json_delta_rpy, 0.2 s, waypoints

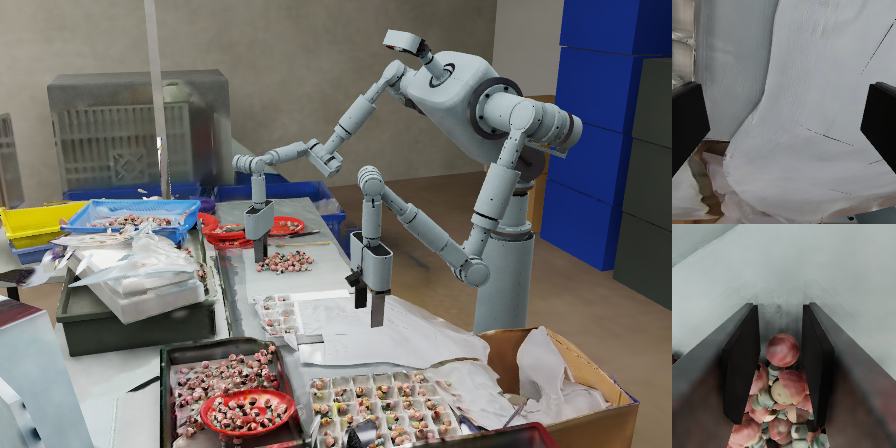R 552 -265 18, 1 0 -100, -60 -80 -1, 24. L 456 407 134, 1 -1 -100, 1 -100 1, 88. Camera 999 1680 857, -32 -88 -34, -94 34 0

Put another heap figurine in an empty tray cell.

{"right": {"position": {"x": -1.8, "y": 1.1, "z": 0.1}, "rotation": {"roll": -0.1, "pitch": -0.2, "yaw": 0.1}, "grip": 0.26}, "left": {"rotation": {"roll": 0.0, "pitch": -0.1, "yaw": 0.1}}}
